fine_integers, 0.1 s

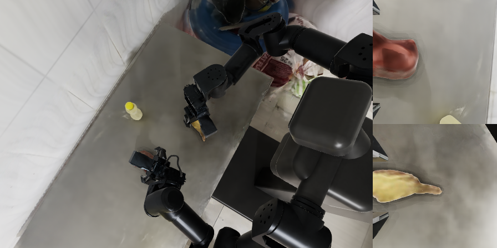R 357 23 41, -15 9 -98, 55 84 0, 70. L 435 280 66, 52 4 -85, 9 -100 0, 107. Camera 282 245 1055, 10 -18 -98, -86 -50 0
35714,2272,4110,-8460,-28500,-695,6978,43484,28009,6558,-29988,-1300,-8536,10660

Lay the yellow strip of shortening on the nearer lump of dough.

35462,2292,3229,-8403,-28504,-650,6884,43469,28003,6568,-29970,-1292,-8533,10660
